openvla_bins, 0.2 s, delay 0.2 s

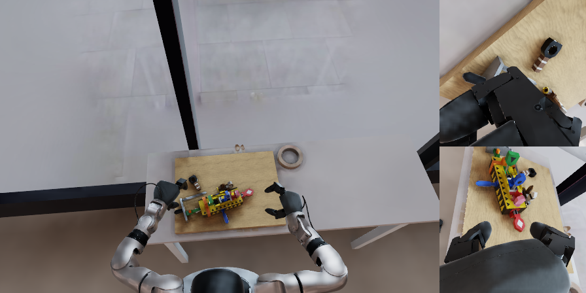R 174 192 1062, -74 6 67, -3 -100 7, 55, tips -14 42 129, -15 107 126, -47 34 57. L -146 188 1120, 50 36 79, 45 -89 12, 53, tips 29 45 122, 32 108 127, 51 33 44. Camera 1173, -2 -49 -87

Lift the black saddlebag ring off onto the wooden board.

128 128 128 128 128 128 162 128 128 128 128 128 128 128 128 128 120 131 120 126 144 104 162 128 128 128 128 128 128 128 128 128
